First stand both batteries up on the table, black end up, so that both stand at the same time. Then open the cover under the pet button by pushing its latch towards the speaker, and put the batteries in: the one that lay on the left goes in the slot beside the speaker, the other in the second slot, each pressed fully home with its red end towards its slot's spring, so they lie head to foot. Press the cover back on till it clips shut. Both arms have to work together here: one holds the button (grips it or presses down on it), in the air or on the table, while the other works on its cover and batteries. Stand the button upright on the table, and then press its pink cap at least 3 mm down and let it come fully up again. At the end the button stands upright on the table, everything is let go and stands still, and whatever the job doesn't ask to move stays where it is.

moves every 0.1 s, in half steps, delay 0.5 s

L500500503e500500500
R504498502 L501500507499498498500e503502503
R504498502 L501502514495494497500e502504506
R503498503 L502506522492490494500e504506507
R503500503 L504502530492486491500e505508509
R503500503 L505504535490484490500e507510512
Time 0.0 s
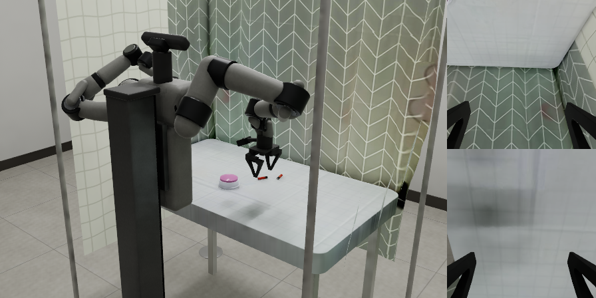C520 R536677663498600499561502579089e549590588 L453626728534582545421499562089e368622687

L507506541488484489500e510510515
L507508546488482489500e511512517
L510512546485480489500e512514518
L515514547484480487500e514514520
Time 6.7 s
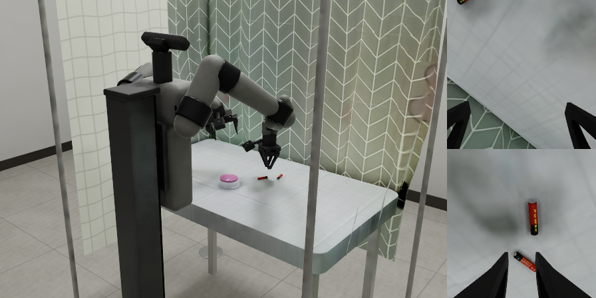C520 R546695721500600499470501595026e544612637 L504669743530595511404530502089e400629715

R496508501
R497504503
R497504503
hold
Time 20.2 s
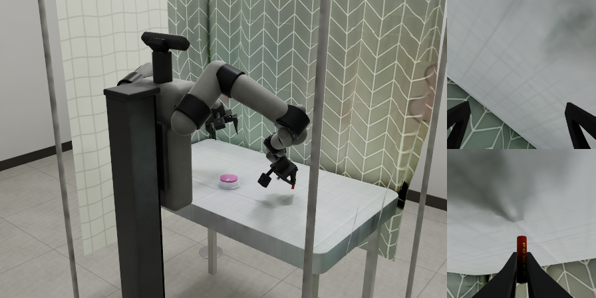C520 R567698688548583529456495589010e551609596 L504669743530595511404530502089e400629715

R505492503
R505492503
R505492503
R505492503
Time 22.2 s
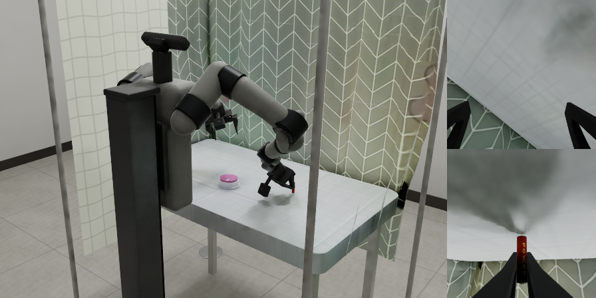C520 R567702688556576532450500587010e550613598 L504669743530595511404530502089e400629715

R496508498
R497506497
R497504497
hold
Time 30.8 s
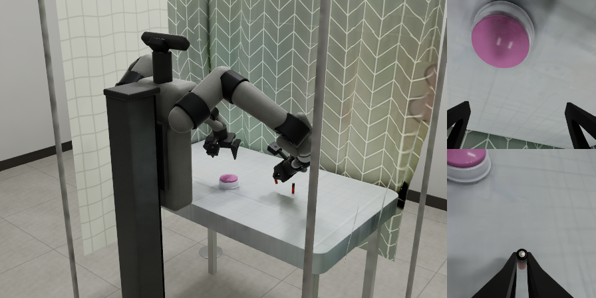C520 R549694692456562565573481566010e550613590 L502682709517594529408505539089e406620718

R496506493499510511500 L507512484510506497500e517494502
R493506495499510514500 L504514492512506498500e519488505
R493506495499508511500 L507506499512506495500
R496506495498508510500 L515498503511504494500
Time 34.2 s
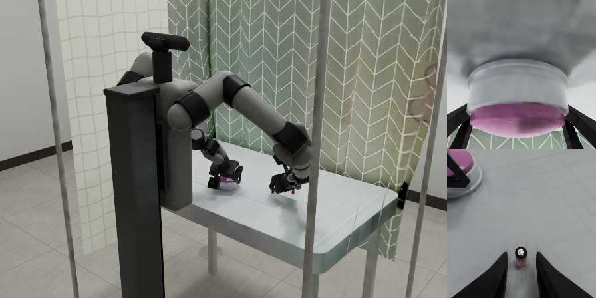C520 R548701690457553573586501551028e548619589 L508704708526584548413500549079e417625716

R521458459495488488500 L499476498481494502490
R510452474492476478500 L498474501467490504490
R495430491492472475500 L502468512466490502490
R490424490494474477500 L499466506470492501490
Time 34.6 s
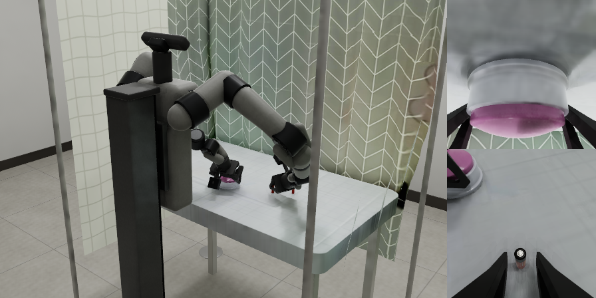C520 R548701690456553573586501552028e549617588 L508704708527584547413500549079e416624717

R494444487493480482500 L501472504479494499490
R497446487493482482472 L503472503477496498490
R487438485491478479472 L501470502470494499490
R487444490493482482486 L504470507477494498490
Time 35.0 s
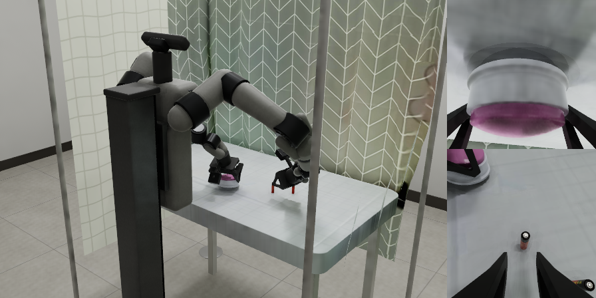C520 R550692684453559565578494562028e549609585 L507701706521593531410506543079e415622717

R495438494495482481500 L504472507479496497490
R487440487492478481500 L502472499471496496490
R487446490494482484500 L502474506478496495490
R492440494495482481500 L499478508478496495490
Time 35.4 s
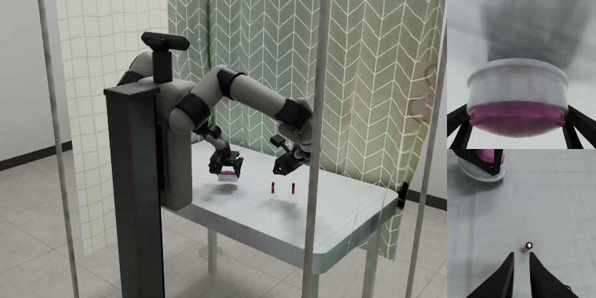C520 R547680682452568554566488574000e549598583 L506697705519597512408514536079e412619719

R487438487492478478500 L499474498471496496490
R486442493495482481500 L501474507478496495490
R489440493495482481500 L499478506478496495490
R488438489493478479500 L499474498469498494490
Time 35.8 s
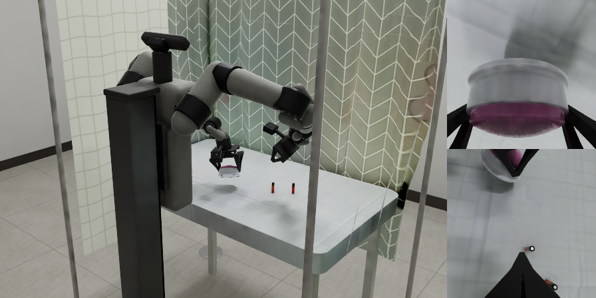C520 R545668681454576546554482583000e548589581 L507692705522597496407522531079e410616720

R488442495496482483500 L502476506476496493490
R492438496496482480500 L500478503476496493490
R487436490492478478500 L499474493470498491490
R489440496496482483500 L500478503477498491490
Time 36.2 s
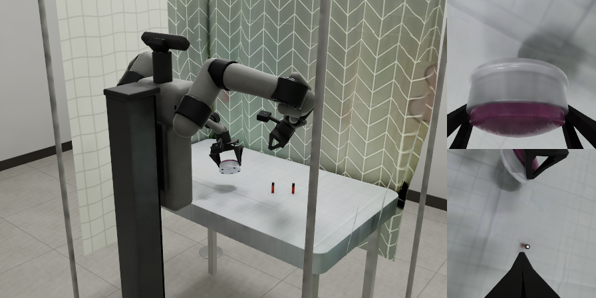C520 R542659679457583536539482590000e546582580 L507688704525594478408530524079e408615720

R490438498498482481500 L500478503477498491490
R484436490493478479500 L499474496471498490490
R483440496496482483500 L500478500475496492490
R487438497496480480500 L502476499474498490490
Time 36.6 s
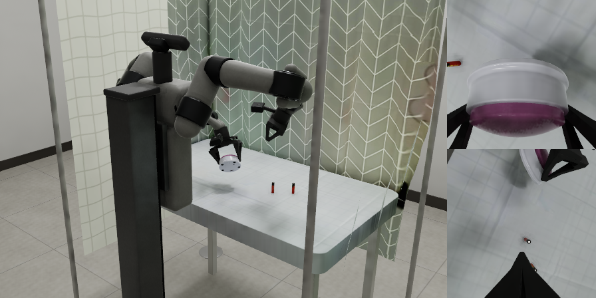C520 R539645677464590525520481596000e543576578 L508682703531586458409540515079e407615720

R482438491492474475500 L502468496466498487490
R480436498494468471500 L505464496463498484490
R482448500496466473500 L504464492462498482490
R487476500496480485500e492482512 L502466490462498482490
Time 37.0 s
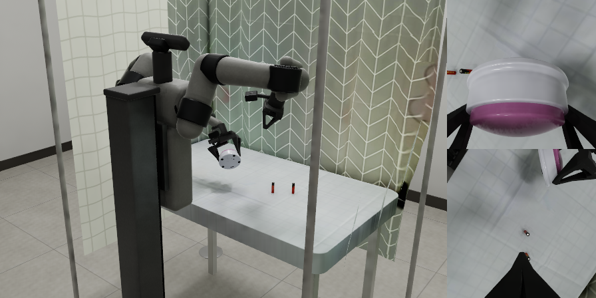C520 R537635677472594519508483598000e542572578 L508679703535576446411546507079e407616720

R490490500499492496500e489482506 L502466493463498484490
R500492503 L504466492463500484490
R501492504 L504464492462500482490e508540488
R498498504 L504464492462498482490
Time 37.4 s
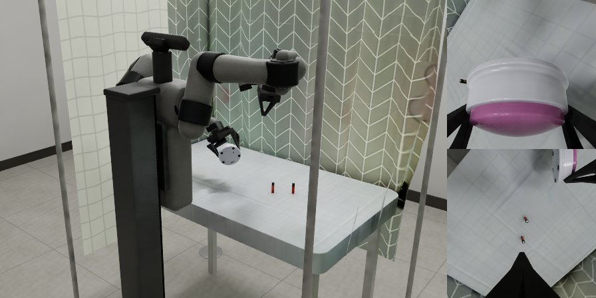C520 R536625675486599509486489598000e540569579 L508673701543556429417555492079e407620719

R498498504 L502466490462498482490
L501466492463498481490
Re491488502 L502466490463498481490
Re491488502 L501468489463498484490
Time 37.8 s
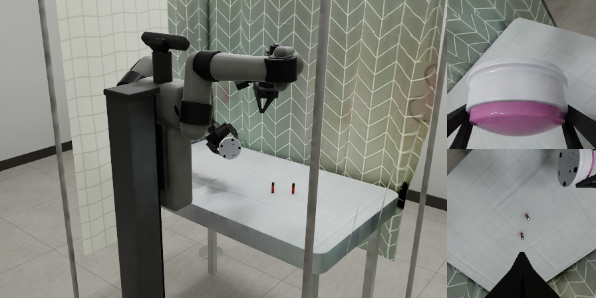C520 R534624674488599507482491598000e540567580 L508665700550526418425560473079e408627717

R498494501 L501466489463498484490
R500494503 L500464490462498482490
R497504497 L500466490460496483490
R497504497 L501468489462496485490
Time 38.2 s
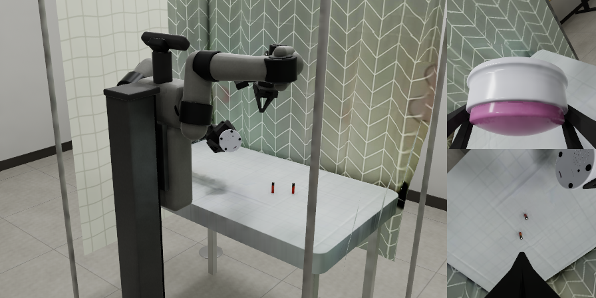C520 R534624675488599508483490598000e539566580 L508659699554497416433560455079e410634714

R499504498 L500468490463494486490
L501460489462494485490
L500462490461492488490
Re491490502 L501464492461490491490
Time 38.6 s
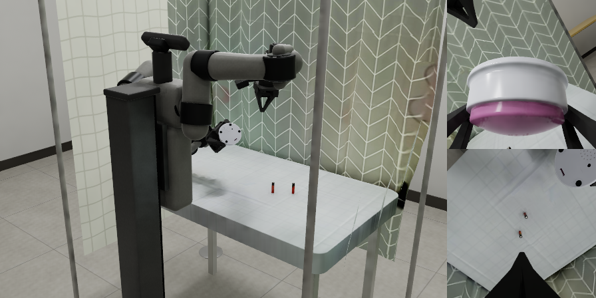C520 R535623675489599509482490598000e539566580 L509653698555472421440553440079e411639711

Re491488502 L501468494467490491490
R501494502 L499476498476492493490e489518480
R498494501 L499478498481490495490e488514482
R496502498 L502480499479490497490
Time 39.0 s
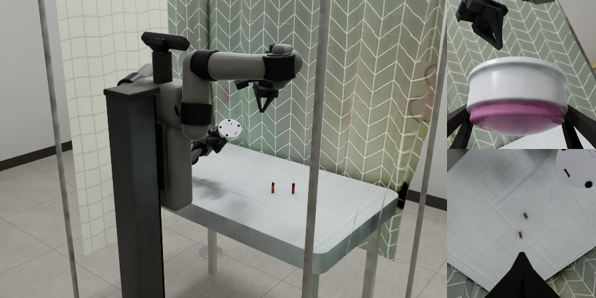C520 R534624675488599508482490598000e538565580 L509647695555448435447539425079e410645706

L500484497482494497490
L499486496485494497490
L499486498490496498490
L497486497486492499490
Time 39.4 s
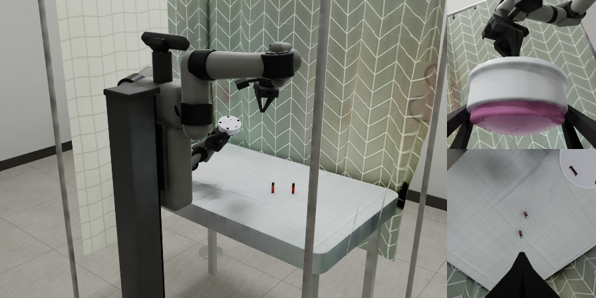C520 R535624675489599508482490598000e537564580 L509642695556434450455526414079e408648702

L499484498477486498490
L498488494477488498490
L497492497489494499490
L499490498
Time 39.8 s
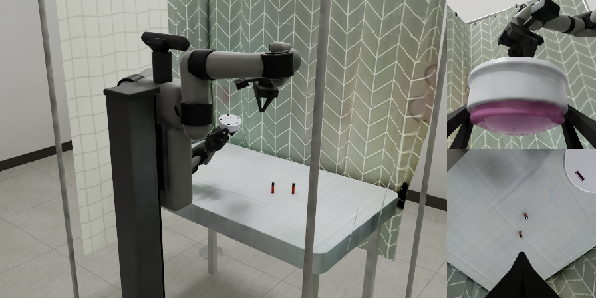C520 R534624675489599508482490598000e537564580 L509641694557428461459516410079e406650700

L498490501
L498492501
L498492501
L500492500
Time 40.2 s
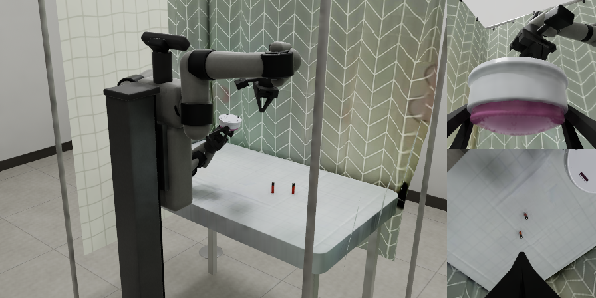C520 R534624675489599508482490598000e537564580 L509640694560424475466504406079e405652697

L500494500
hold
hold
hold
hold
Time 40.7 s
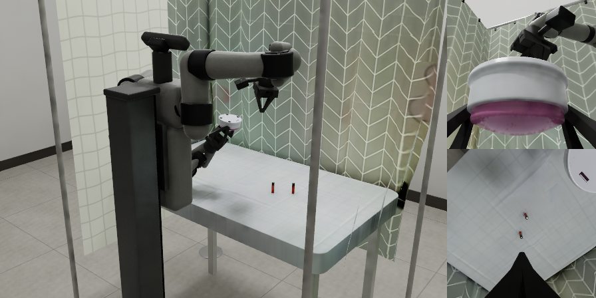C520 R534624675488599508482490598000e537564580 L509639694560424475466504406079e405652697

R493502501498516501500 L499500498500508500490
R484502500497532503500 L499498498498514501490
R473502504494538502500 L502500499497522503490
R466502510494538502500 L502500499498528504490
R465504514497538503500 L502500499498532504490
R462504513497536503500 L502500499498532504490
R463504515496536501500e494480531 L502500499497530503490
R463504515494536502500e495478538 L499500498497530503490
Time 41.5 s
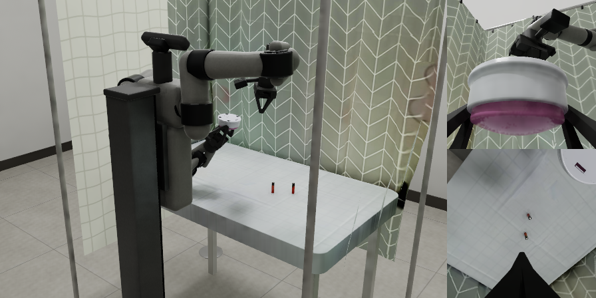C520 R532624675488599508505493600000e537563581 L508639694557423471457503410079e405650699

R467502517496536501500 L501500502498524504490
R475500520497538500500 L501500502500518503490
R470508517497536503500 L501500502501510502490
R473506517497530503500
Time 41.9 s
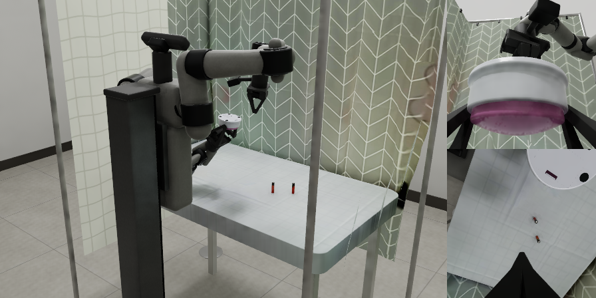C520 R524626678487599507532497595000e537561586 L508639693551423461438499421079e405648701

R482504512498522501500e500492534
R488508510498520501500e499494530
R492506506497520500500
R491506505497518500500
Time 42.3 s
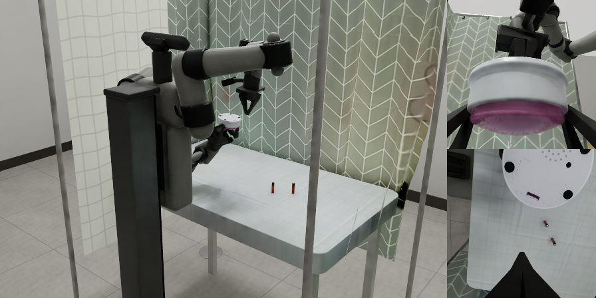C520 R520627680488599508554500584000e537559593 L508638693547423457431498428079e406647702

R492504506498516501500
R495506504498510501500
R498508504498516501500
R498508504497524503500
